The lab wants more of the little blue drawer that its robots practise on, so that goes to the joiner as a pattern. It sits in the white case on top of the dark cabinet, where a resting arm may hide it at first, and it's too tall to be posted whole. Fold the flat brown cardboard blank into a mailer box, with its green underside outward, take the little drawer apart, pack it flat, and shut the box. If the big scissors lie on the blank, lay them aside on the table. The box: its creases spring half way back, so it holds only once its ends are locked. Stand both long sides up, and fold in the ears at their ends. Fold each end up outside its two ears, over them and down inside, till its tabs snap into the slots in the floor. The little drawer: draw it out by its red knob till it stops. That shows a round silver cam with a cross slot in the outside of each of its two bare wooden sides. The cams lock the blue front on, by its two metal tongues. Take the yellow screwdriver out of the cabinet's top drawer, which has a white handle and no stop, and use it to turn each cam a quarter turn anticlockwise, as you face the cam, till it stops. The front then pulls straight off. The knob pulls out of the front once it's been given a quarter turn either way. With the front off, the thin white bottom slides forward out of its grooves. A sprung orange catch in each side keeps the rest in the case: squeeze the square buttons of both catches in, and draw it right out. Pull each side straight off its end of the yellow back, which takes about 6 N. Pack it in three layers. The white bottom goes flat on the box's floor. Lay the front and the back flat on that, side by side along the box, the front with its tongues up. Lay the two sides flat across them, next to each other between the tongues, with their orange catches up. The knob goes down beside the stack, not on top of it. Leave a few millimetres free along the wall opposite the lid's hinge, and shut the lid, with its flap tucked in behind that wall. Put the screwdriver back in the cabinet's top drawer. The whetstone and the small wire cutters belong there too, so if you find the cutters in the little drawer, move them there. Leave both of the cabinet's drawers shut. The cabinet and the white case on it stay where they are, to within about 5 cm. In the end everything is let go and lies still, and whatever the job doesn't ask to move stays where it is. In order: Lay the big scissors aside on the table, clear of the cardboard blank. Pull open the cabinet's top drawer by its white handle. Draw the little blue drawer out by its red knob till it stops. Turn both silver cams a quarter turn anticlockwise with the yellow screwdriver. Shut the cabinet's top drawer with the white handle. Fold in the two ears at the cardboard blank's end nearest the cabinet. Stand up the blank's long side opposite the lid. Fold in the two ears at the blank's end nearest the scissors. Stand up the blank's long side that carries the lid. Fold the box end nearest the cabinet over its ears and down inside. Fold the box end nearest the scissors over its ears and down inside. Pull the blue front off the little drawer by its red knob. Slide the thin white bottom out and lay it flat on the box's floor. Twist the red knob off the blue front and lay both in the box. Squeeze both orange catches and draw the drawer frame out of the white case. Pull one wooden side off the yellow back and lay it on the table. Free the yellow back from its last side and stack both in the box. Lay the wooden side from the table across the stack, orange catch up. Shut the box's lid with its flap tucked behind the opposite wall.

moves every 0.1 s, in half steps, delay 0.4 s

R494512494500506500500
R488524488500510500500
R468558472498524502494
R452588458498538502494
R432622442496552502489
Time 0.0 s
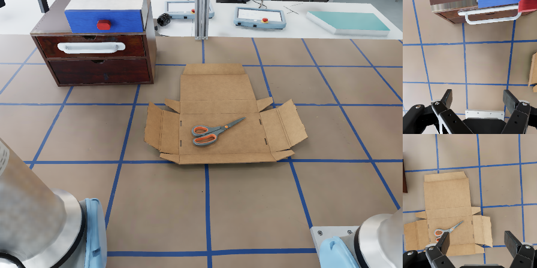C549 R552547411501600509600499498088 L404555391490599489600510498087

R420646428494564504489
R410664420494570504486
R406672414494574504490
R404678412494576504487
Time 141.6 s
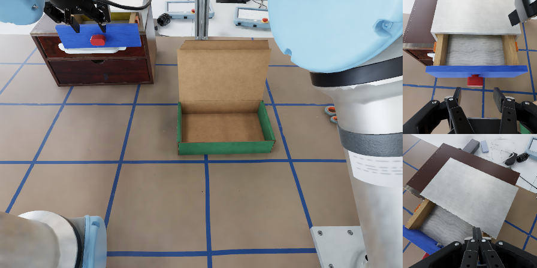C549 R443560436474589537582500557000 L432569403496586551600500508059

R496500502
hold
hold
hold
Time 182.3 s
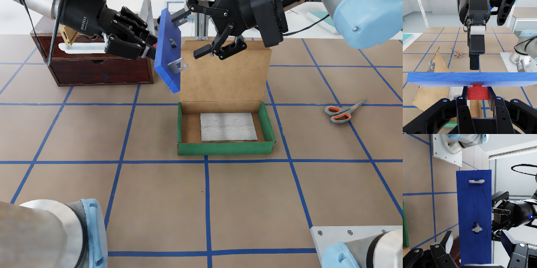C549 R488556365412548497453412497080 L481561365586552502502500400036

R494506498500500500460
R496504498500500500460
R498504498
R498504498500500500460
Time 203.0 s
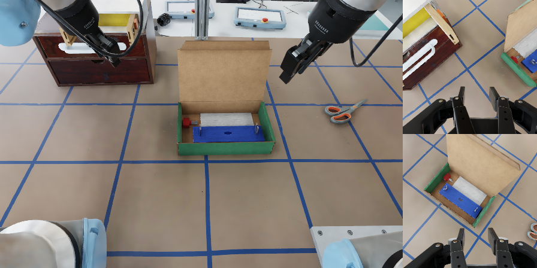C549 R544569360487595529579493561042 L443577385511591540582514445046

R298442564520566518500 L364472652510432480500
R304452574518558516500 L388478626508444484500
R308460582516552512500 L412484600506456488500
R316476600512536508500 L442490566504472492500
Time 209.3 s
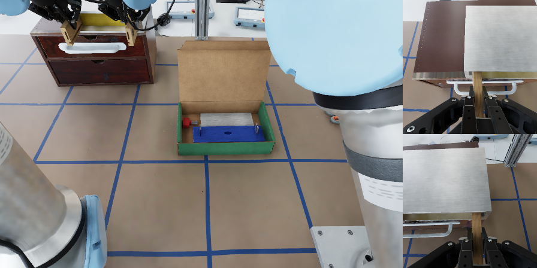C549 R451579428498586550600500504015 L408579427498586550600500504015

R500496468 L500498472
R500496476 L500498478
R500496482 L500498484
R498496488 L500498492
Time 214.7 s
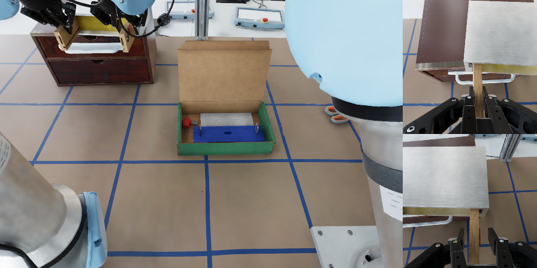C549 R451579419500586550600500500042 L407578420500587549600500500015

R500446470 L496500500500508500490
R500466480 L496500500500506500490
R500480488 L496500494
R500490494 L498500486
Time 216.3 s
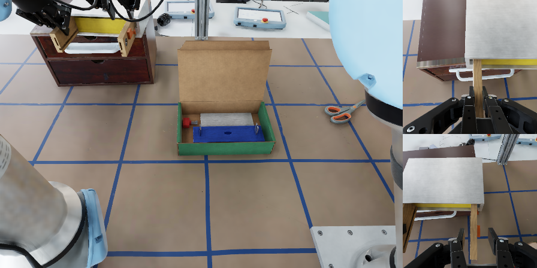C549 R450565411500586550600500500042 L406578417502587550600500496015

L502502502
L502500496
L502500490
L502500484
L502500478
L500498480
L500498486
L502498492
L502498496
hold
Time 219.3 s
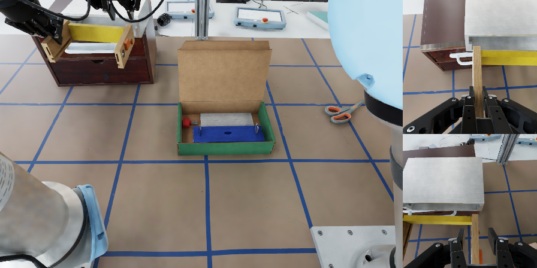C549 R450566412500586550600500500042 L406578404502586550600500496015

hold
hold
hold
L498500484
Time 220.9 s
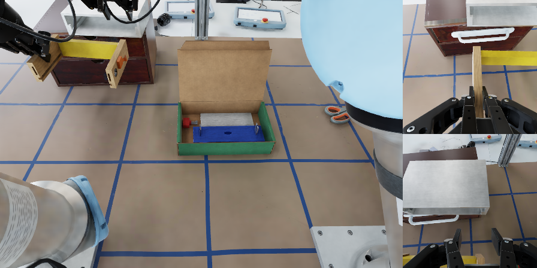C549 R447568415501585553600500498056 L405579386502587550600500496015

R488538538
R494524536
R498514534500498500500
R500508536500496500500
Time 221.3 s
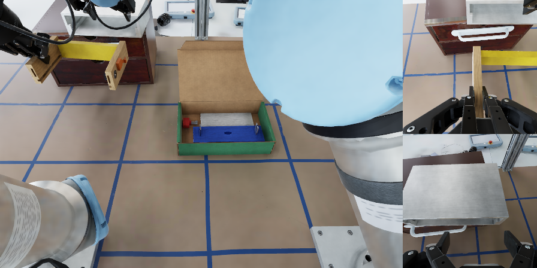C549 R440573422502582557600500497087 L405579384502587550600500496015

R502506538500492500500
R502504540500490500500
R502504540500490500500
R504504542500488500500
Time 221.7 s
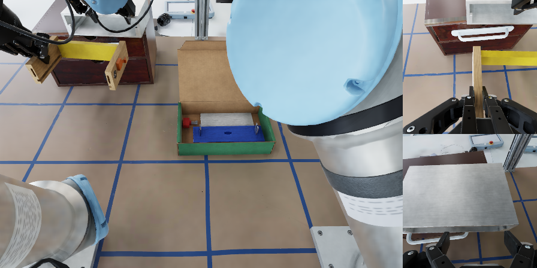C549 R439576427502582557600500496087 L405579384502587550600500496015

R504504542500488500500
R504504542500490500500
R504504540500490500500
R504504530500492500500
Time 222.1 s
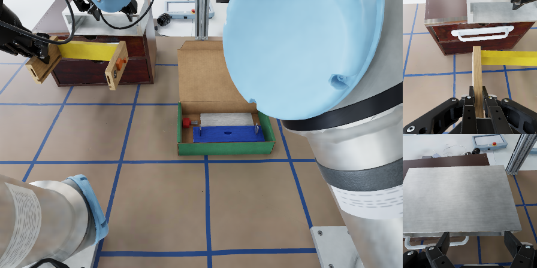C549 R439576431500582557600500500087 L405579384502587550600500496015

R502502520
R502502512
R500502508
R500504506
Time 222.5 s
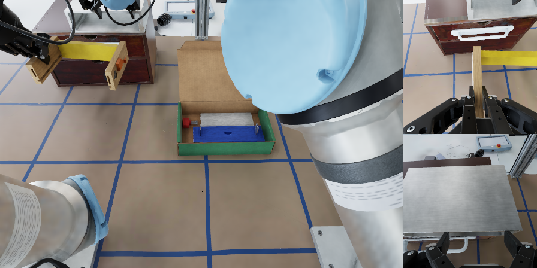C549 R440577436497582557600500505087 L405579384502587550600500496015

R500504504
R500504502
hold
hold
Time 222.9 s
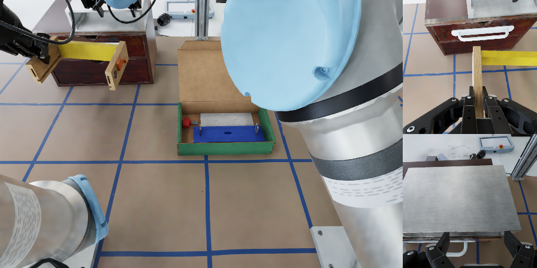C549 R440577437496582557600500506087 L405579384502587550600500496015

hold
R504488492
R508476482
R518454466
R526430450
R552422430496500506500
R576422418494498510500
R610426402490496518492 L508494494502506498490
R636428390486494524492 L516488490504514496490
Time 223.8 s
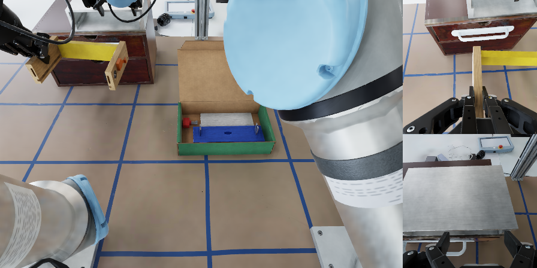C549 R441575436496582557600500507087 L405579384502587550600500496015

R656430380484492528487 L540470476510536490490
R668430374482490530487 L560456464514556484490
R672432372482490532487 L582450460518570480490
R674432370482490532491 L598446462520576478490
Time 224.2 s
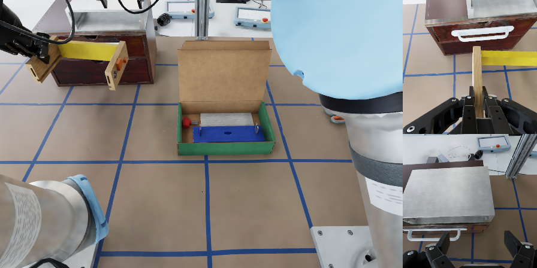C549 R449566427493583555600504507087 L405579384502586550600500495015

R676432368482490532488 L630448478524582478490
R676432368482490532491 L658454492526586476490
R674434366482492532488 L682460506526592476490
R672438364480492532490 L700464514526596474490
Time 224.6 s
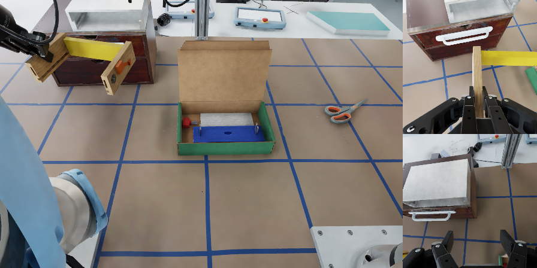C549 R469558413481585548598516510076 L412575381518584552597495475015

R666446356474488544492 L710466518526598474490
R660452350466484558495 L714468520526598472490
R650460344458480570500 L716470520526598472490
R642464340454478580500 L718472520526598472490
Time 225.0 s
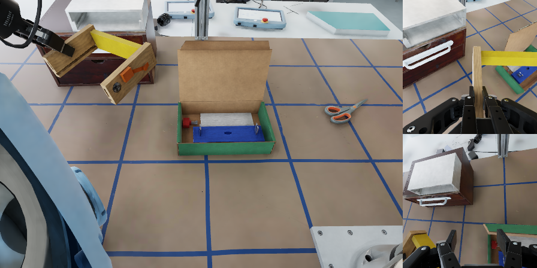C549 R490549398468585541595530512067 L429569379544576549581491442015

R610472360456480578500 L706474518524594474490
R580478384462484572500 L692476516524588476490
R526498418468488564500 L654482512518570480490
R484520446470490556500 L620486508514554484490
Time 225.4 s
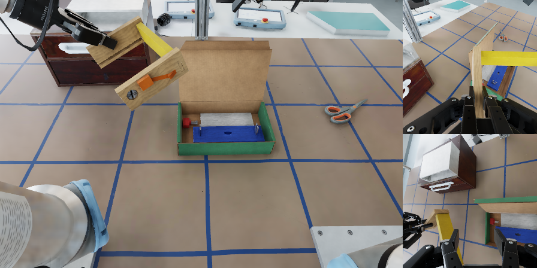C549 R511544381448582526585551512060 L455565382569565533550491414015

R460530468476492546505 L580492506508536490490
R448536480480492536505 L548496504506520494490
R460530490486494524505 L526498502502512496490
R472520492490496516505 L512498500
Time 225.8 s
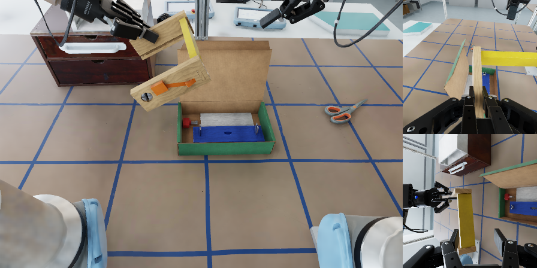C549 R522542366425565507566575507060 L477562384583555511515497401015

R482512494494498508500 L506500500
R490506496
R494502496
R496502496
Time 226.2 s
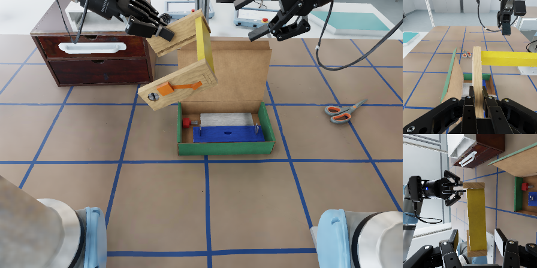C549 R517546364415552500552585502064 L485562384585552503503500400015

hold
hold
hold
hold
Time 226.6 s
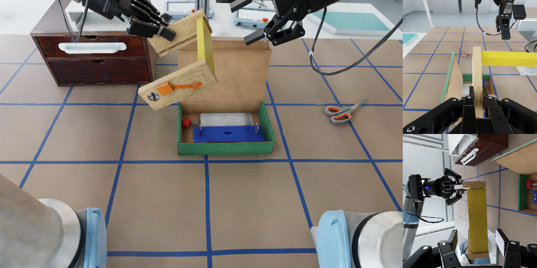C549 R516547363414550498550586501065 L485562384585552501502500400015

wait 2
R488508500502500502500
R476518500
R452538500506498504493
R432554498506498506493
R426558498506498506492
R428554498506498506490
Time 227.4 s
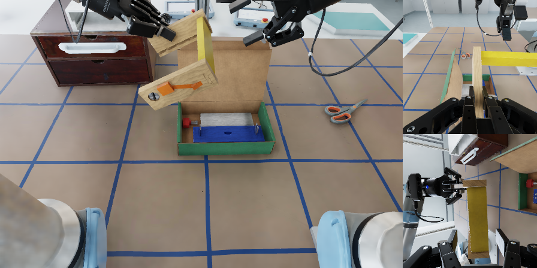C549 R515547363413550498550587501065 L485562385586552501502499400015

R440544498504498504495
R450534498
R466522498
R480514498
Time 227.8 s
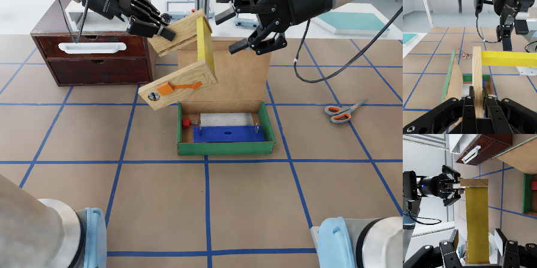C549 R508553363413549499548587503060 L485562384585552501502500400015

R488508500500500500460
R494504500500500500460
R498502500500500500460
R500502500500500500460
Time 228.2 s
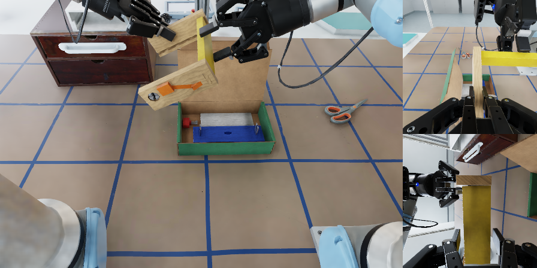C549 R502557363412547499547588505056 L485562384585552501502500400015

R500502500500500500460
R500502500500500500460
R500502500500500500460
R500502500500500500460
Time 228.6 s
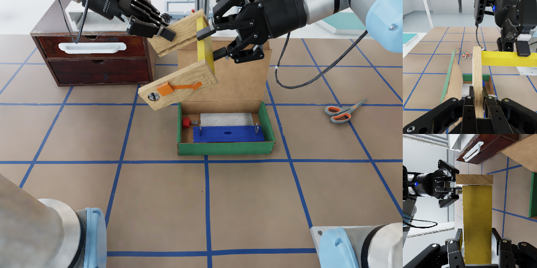C549 R501557362412547499547588505047 L485562384585552501502500400015

hold
hold
hold
hold
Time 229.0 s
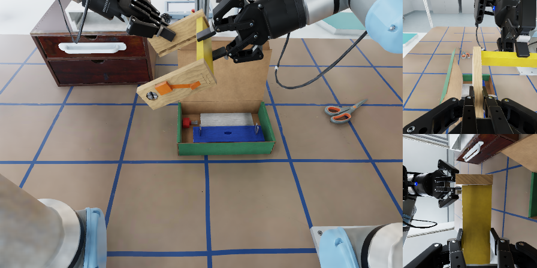C549 R501558362412547499547588505044 L485562384585552501502499400015

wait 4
L500498500500500500530
L500498500500500500530
L500498500500500500530
L500500500500500500530
L500500500500500500518
hold
hold
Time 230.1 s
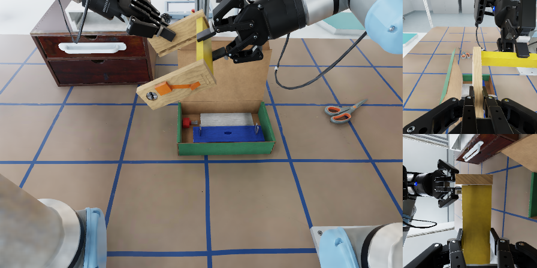C549 R501558362412547499547588505044 L485562384586552501502499400021

hold
hold
hold
hold
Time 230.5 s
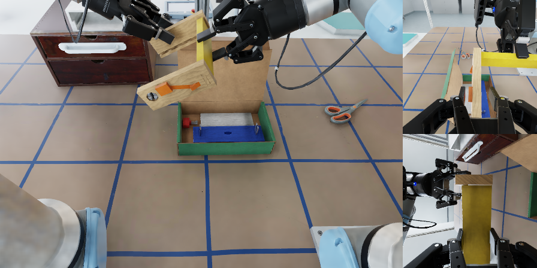C549 R501558362412548499547588505044 L485562384586552501502499400045

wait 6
L486492500
L470482500
L434458496
L402434492
L390412470502498512507
L390396448502498524507
L398378416504498540518
L406364392504498554518
R500498500510494500490 L428368386504498558520
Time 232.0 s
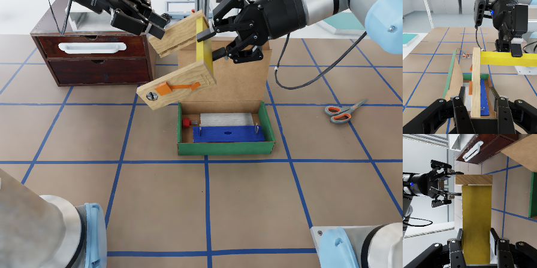C549 R501558362412547499547588505044 L479558384585552501502499400045

R500498500520490500490 L448374388502498560519
R500500500546476500490 L500398408502498554510
R500500500570464500490 L546420426502498546508
R500500500590452500490 L600442448502498540500
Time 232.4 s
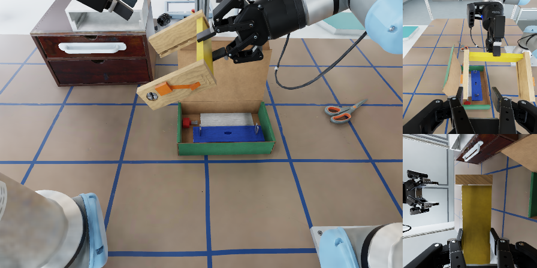C549 R501558362412547499547588506044 L466544376577563503502501400057

R500500500602444502490 L640458464502498536500
R500502500610440502490 L636472478502498528500
R500502500612438502490 L620480486502498522500
R500500500614438502490 L584488492502498514500
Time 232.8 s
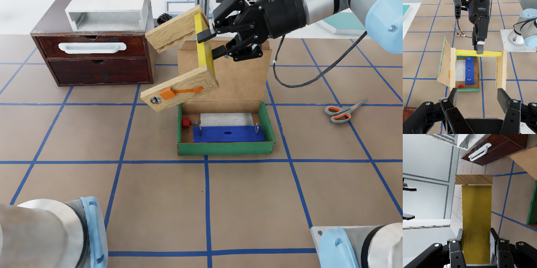C549 R501558362412548500546586524044 L464531364561579503503502400072

R500500500614438502490 L552492496502500508500
R500500500614440502490 L528496498
R500500500612440500490 L514498498
R498500500596448500490 L506498500
